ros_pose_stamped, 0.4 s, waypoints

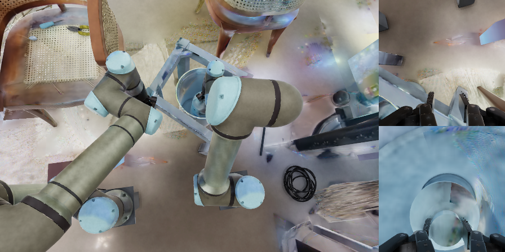R 511 -229 272, 0 0 -100, -43 90 0, 46. L 403 92 491, -9 -9 -99, 25 96 -11, 39. Camera 74 1 1334, 25 -10 -96, -14 -99 7
right_pose: {position: {x: 0.5108, y: -0.2293, z: 0.2718}, orientation: {x: 0.218, y: -0.976, z: 0.001, w: 0.002}}
right_gripper: {position: 0.0460}
left_pose: {position: {x: 0.4032, y: 0.0922, z: 0.4912}, orientation: {x: -0.130, y: -0.989, z: 0.051, w: 0.040}}
left_gripper: {position: 0.0385}

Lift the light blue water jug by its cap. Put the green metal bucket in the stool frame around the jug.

right_pose: {position: {x: 0.5100, y: -0.2311, z: 0.2674}, orientation: {x: 0.218, y: -0.976, z: 0.000, w: 0.002}}
right_gripper: {position: 0.0059}
left_pose: {position: {x: 0.4031, y: 0.0923, z: 0.4911}, orientation: {x: -0.130, y: -0.989, z: 0.051, w: 0.040}}
left_gripper: {position: 0.0383}
